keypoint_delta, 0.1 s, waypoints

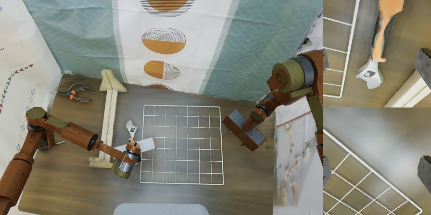R 301 1107 281, 0 100 0, 67 0 -74, 63. L -109 1116 240, -8 97 22, -96 -2 -28, 62. Camera 1206, 0 94 35, 100 0 0

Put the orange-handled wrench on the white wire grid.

R525495505521500509479500491 L499504512512501515508499493
